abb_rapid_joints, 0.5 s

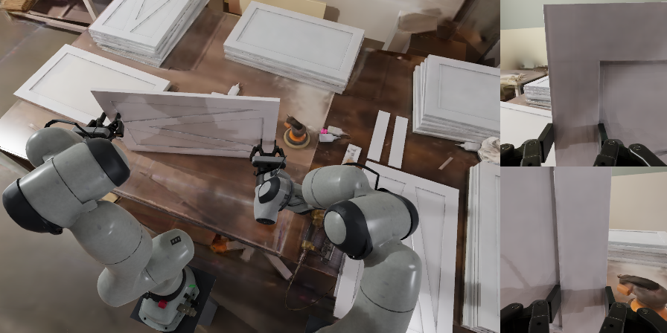R joints 13 42 30 -118 -157 113 152, 613 157 146, 95 28 -12, 29 -96 1, 52. L joints 55 8 4 -142 -131 119 157, 441 735 263, 95 29 -12, 29 -96 0, 52. Camera -43 -15 1203, 44 17 -88, 36 -93 0
T_ROB_R: MoveAbsJ [13.4,41.9,30.0,-117.5,-156.7,113.4,152.0], vmax, fine, tool0;
T_ROB_R: g_MoveTo 51.7;
T_ROB_L: MoveAbsJ [55.5,7.9,3.7,-142.2,-131.1,118.5,157.1], vmax, fine, tool0;
T_ROB_L: g_MoveTo 51.6;

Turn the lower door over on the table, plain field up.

T_ROB_R: MoveAbsJ [13.4,41.4,30.1,-118.1,-156.6,113.7,152.1], vmax, fine, tool0;
T_ROB_R: g_MoveTo 11.1;
T_ROB_L: MoveAbsJ [55.2,7.5,3.9,-142.3,-130.5,119.0,156.8], vmax, fine, tool0;
T_ROB_L: g_MoveTo 75.7;
